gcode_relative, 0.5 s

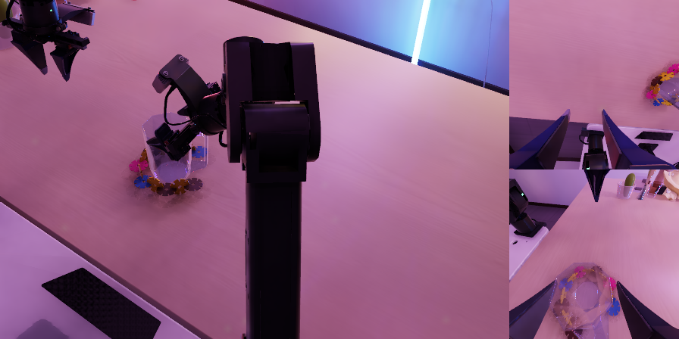R 286 117 98, -15 83 -53, 98 17 -1, 86. L 261 365 126, -2 0 -100, 15 -99 0, 45. Camera -268 -476 707, 60 45 -66, 60 -80 0

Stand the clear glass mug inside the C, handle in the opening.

T1 G91 G1 X10.2 Y-54.7 Z41.5 A0.1 B0.0 C0.1 S87.8
T2 G91 G1 X0.0 Y0.0 Z0.0 A0.0 B0.0 C0.0 S45.9
